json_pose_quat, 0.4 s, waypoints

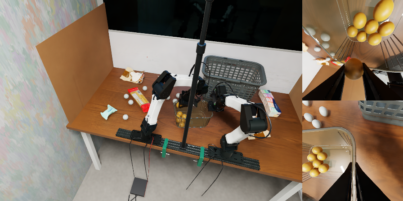R 282 -136 122, 47 25 -85, 27 -95 -13, 7. L 243 72 149, 16 41 -90, -97 -9 -22, 34. Camera -691 41 1022, 71 18 -68, 25 -97 0
{"right": {"position": [0.282, -0.136, 0.122], "rotation": [0.100, -0.954, -0.116, -0.259], "gripper": 0.007}, "left": {"position": [0.243, 0.072, 0.149], "rotation": [0.214, -0.736, 0.638, 0.076], "gripper": 0.034}}

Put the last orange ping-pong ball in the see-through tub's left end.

{"right": {"position": [0.280, -0.136, 0.120], "rotation": [0.095, -0.957, -0.113, -0.251], "gripper": 0.000}, "left": {"position": [0.255, 0.065, 0.104], "rotation": [0.214, -0.741, 0.634, 0.056], "gripper": 0.027}}
